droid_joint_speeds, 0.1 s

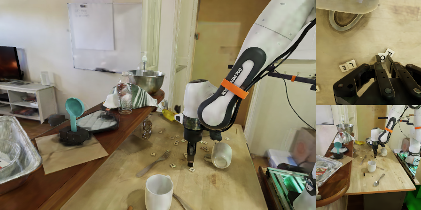R joints -1 8 -9 -148 4 155 -16, 428 -78 26, -4 1 -100, -4 100 1, 17. Camera 408 570 497, 25 -91 -34, -96 -28 5

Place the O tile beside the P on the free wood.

[0.15, -0.42, 0.19, -0.45, -0.11, -0.27, 0.51, 1.00]
